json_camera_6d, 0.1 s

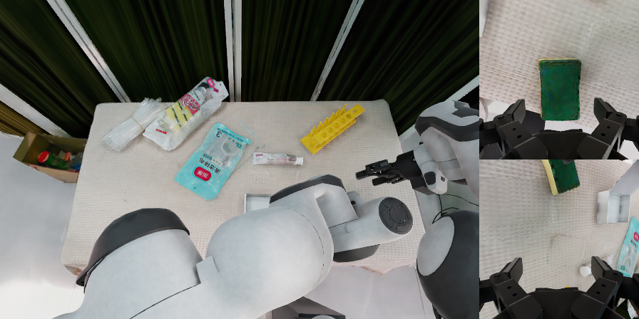R 394 61 797, -58 35 73, -81 -25 -52, 85. L 293 229 777, 1 39 92, 94 -31 12, 85. Camera 884, 1 -38 -92
{"right": {"position": [0.394, 0.061, 0.797], "rotation": [-0.003, 0.900, -0.435, -0.814, -0.255, -0.522], "gripper": 0.085}, "left": {"position": [0.293, 0.229, 0.777], "rotation": [-0.329, -0.869, 0.368, 0.944, -0.308, 0.118], "gripper": 0.085}}

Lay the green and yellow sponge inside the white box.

{"right": {"position": [0.400, 0.058, 0.798], "rotation": [0.004, 0.898, -0.439, -0.813, -0.253, -0.524], "gripper": 0.085}, "left": {"position": [0.294, 0.230, 0.781], "rotation": [-0.328, -0.871, 0.365, 0.945, -0.301, 0.131], "gripper": 0.085}}
